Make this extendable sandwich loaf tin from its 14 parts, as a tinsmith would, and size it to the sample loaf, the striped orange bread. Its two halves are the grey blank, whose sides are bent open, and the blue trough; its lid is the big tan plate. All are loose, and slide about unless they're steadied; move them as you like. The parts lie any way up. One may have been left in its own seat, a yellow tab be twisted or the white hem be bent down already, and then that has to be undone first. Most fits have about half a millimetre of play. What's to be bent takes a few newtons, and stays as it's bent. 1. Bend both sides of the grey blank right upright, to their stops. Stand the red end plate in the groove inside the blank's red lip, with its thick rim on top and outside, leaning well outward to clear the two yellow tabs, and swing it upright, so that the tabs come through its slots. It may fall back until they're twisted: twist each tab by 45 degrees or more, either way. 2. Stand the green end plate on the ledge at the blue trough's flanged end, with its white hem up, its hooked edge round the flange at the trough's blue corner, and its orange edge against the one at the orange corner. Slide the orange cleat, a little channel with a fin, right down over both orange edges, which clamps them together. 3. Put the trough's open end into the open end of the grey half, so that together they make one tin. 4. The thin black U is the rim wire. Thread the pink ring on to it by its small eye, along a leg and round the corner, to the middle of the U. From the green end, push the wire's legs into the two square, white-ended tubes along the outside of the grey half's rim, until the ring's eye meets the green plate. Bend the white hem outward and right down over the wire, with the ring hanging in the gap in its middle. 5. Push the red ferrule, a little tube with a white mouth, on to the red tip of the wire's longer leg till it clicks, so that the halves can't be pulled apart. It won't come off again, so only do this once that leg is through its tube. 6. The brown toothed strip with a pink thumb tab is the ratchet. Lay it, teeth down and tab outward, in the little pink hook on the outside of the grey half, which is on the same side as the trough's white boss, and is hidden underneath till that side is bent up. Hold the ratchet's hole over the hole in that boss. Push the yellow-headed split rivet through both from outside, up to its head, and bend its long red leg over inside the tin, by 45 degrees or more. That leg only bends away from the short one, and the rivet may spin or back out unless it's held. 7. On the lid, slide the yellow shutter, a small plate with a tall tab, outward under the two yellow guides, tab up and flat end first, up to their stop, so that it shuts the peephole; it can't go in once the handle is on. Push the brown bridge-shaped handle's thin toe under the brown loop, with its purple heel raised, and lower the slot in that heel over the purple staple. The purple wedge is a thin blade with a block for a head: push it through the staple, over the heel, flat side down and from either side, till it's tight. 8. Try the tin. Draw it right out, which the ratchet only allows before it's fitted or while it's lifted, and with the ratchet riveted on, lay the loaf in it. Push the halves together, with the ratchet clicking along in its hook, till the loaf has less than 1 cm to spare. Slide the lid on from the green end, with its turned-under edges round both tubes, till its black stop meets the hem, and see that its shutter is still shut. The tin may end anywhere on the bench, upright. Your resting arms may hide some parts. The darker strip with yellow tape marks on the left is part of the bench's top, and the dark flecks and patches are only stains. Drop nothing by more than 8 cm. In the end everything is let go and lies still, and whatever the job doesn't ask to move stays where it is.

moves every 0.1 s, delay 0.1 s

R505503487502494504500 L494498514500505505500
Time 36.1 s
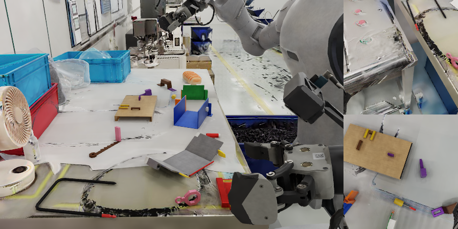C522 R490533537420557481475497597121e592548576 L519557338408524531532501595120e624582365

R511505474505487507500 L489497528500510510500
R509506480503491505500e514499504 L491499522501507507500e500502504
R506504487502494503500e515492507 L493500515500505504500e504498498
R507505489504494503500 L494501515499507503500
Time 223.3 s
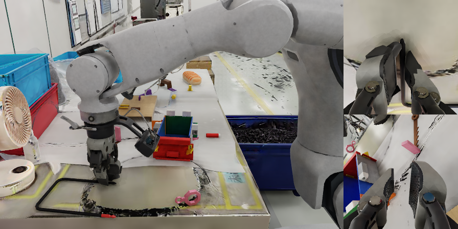C522 R460574474467531411433559545017e548525554 L461601391499600501487501401003e538512389

R478502519507506517500e504500506
R480498519506505518500e504500506
R481493518505504520500e504500506
R485491517505502520500e504500506
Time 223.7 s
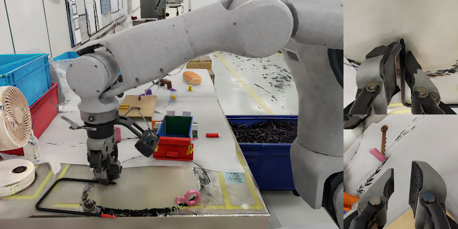C522 R453573481453528417424534555017e550525556 L461601391499600501487501401003e538512389

R489489515504501520500e504500506
R492487513504499521500e505500506
R497486511504497521500e505500506
R502485509503496520500e505500506
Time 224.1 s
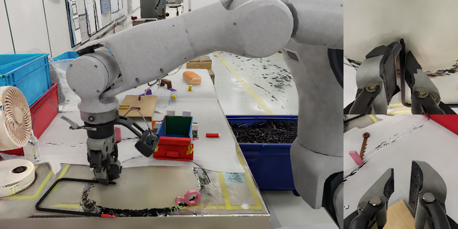C522 R450568486448519417416506554017e552525558 L461601391499600501487501401003e538512389

R506484507502495520500e505499506
R511486504502493519500e505500506
R515488502502491517500e504500505
R518489502502490516500e504500505
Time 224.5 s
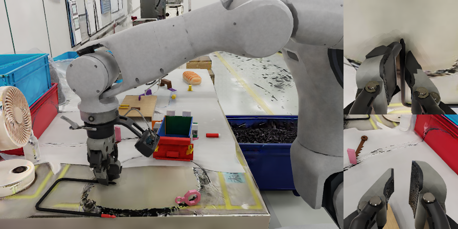C522 R455562487454508412413479544017e553525560 L461601391499600501487501401003e538512389

R521491502502490514500e505500505
R522493502501490513500e505500506
R523494501501490511500e504500504
R522497501501490510500e504500504
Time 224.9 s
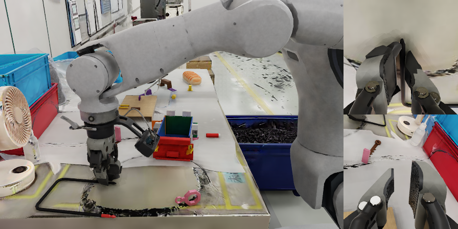C522 R464559486467503406412462529017e555525561 L461601391499600501487501401003e538512389

R522498502501491508500e503500504
R519499503501492507500e503499503
R517500503501493505500e503500503
R514501503501494504500e502500502
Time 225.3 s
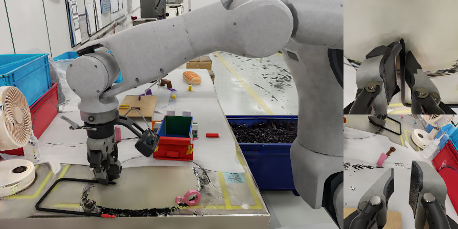C522 R473559486480502402414452517017e556525562 L461601391499600501487501401003e538512389

R510500503500496503500e502500502
R505501502e501500501
R502501502e501500501
hold
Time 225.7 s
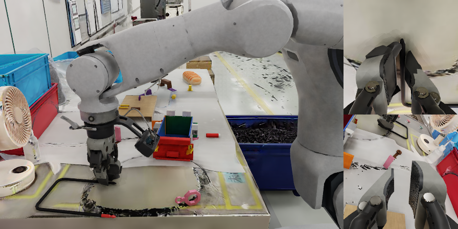C522 R476559486483502401414450513017e557525563 L461601391499600501487501401003e538511388

hold
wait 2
R500503490504502497500 L511491502
R501507479506505494500 L523482504
R503502483503503495500 L518483502
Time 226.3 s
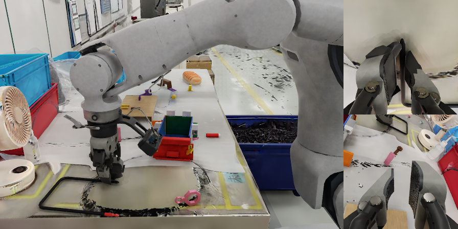C522 R475561482479508402413453515017e558524564 L466598393499600501487501401003e539505387

R503500491502505497500 L516482503501499499497
R499500494504509497500 L521479506503498499498
R502499491504511496500 L520472512508495498497
R502498491503512496500 L516470516511492497497
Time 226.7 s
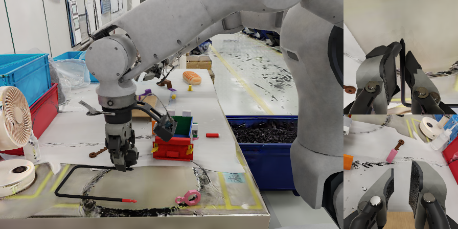C522 R475562479468514406413457523017e560523567 L473590395501600506491506401003e543491384

R503498495495510477500 L513470517513490496497
R503497498486509459500 L512470519514490495497
R500498500483509454500 L511471519515490495497
R500500500483509453500 L510473519515490495498e509493478
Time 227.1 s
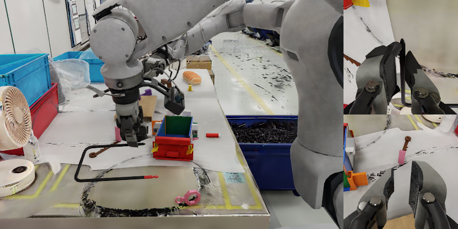C522 R476561478462516409408508540017e563521568 L479578402506596526506525403003e546485377

R500501500484509452500 L510474518515490494498
R501500499483509451500 L509475520515490494498
R502504485491508466500 L508477519514490494497
R504508471499507481500 L508478519515490494498
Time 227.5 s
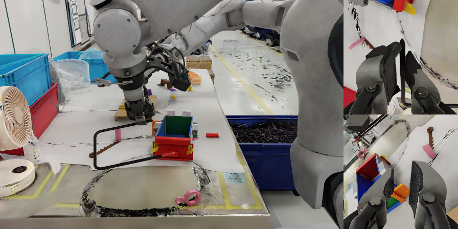C522 R474563477459520411437565543017e561520567 L483569410510589546523542412003e549483370

R508505469501499490500 L507479518515491493498
R506503478498494492500 L506479518515491493498
R500502489497492492500 L504480518515491493498
R500503491497490492500 L503481517515492492498
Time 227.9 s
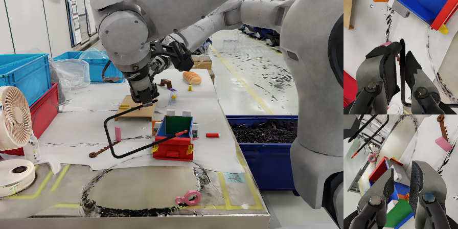C522 R476564468467523409445574539017e557519563 L486560418511576564539556427003e551484365

R499502492496488493500 L502481517515492492498
R500502492496487493500 L500482517514492492498e501513485
R499503492496486492500 L499482517515492491498e500515485
R500502491495486492500 L497482518516493492498
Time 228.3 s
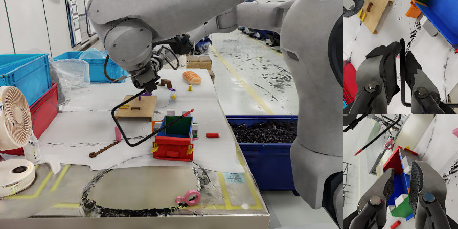C522 R477564466488520403448582523017e550522556 L487553425511559580555563445003e551487360

R498503493497493496500 L495482516515493492498
R498503496 L494482516515494491498
L493482516516494491498
Re501508501 L491484515516494491498e495521494
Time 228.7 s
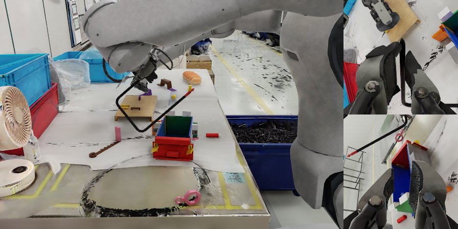C522 R476565465494518402449584518017e547526551 L485545433510539592567565465003e550493358

Re502509501 L490485515516495492498e494523495
L488485515516495492498
L487487515516496491498
L487489516516497492498
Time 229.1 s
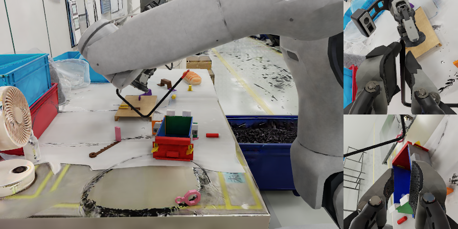C522 R476565464494517402449584518017e547527551 L481538439507517598577561484003e547501358

L492495510510498495498
L493497509509498495498e495520502
L490494510511498495498e494523504
L490496509511498495498
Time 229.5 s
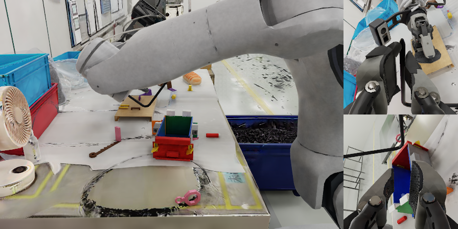C522 R476565464494517402449584518017e547528551 L477536444504501600582556496003e545507360

Re501507501 L494498506506499497498
Re502508501 L495498505505500498498
L495496505506500498498
L495498506505499497498
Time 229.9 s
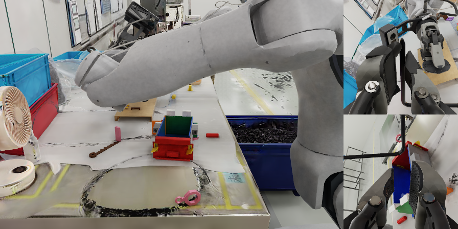C522 R476565464494517402449584518017e547529552 L475534446503492600585553501003e543513362

L496499505504499497498e499514502
L496498504504500498498e499515502
L495497503506499498498
L495498503505499498498
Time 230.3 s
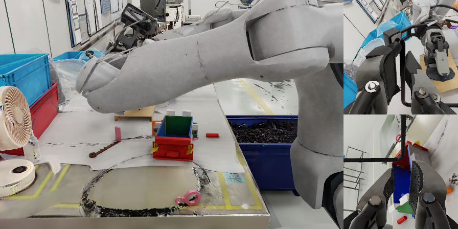C522 R476565464494517402449584518017e548529552 L473533448502486599586550506003e542517364

L498500503503500499498
hold
hold
hold
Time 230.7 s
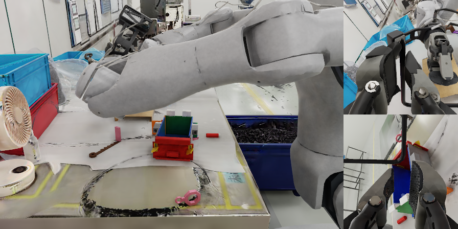C522 R476565464494517402449584518017e547529552 L472533448502484599587549507003e542519365

hold
R500502490
R500503482
R501503478500499500500
R501503482
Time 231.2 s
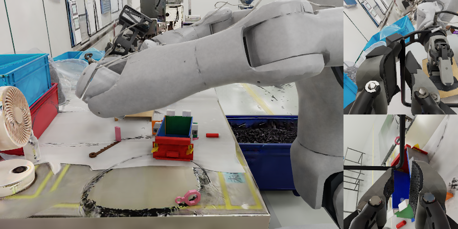C522 R476566460494517402449584518017e546530550 L472533449502484599587549507003e542519365

R501503486
R501503489
R501503490
R501503491
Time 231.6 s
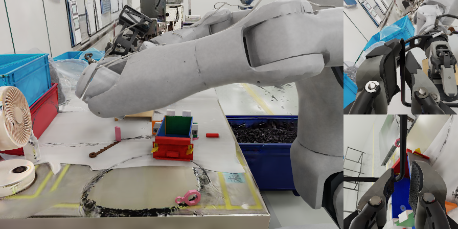C522 R475566455494517402449584518017e545530548 L472533449502484599587549507003e542519365

R501503492
R501502494
R501502494
R501502493e499506497
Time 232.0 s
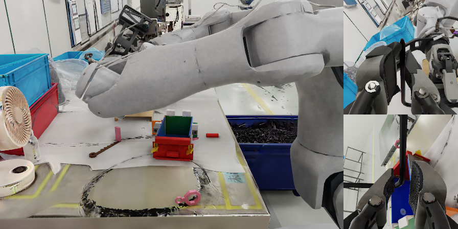C522 R475567453494517402449584518017e544531546 L472533449502484599587549507003e542519365

R501502494e500506497
R501499496500499500484
R501500497500499500484
R500500498500500500493
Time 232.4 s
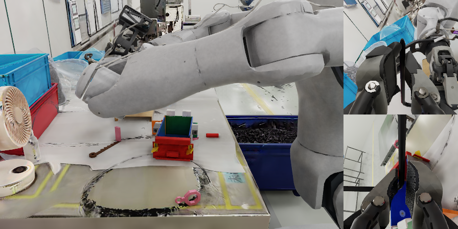C522 R475567452495518402449584518006e544532546 L472534448502484599587549507003e542519365

R501500499500500500495
R501500499500500500495
R501500499500500500495
hold
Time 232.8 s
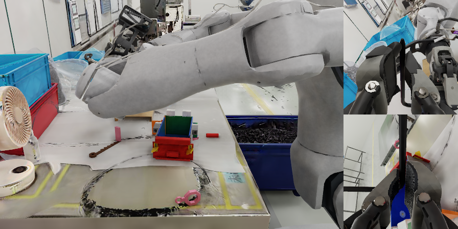C522 R475567452494518402449584518006e544532546 L472533448502483599587549507003e542519365

hold
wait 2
L500500500500500500514
L500500500500500500511
L500500500500500500508
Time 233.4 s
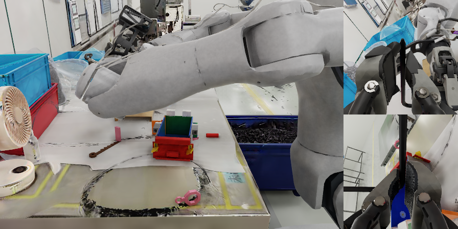C522 R476568452495518402449584518006e544532546 L472533448502483599587549507013e542519365

hold
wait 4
L500502491
L500503482
L503506471496499500500
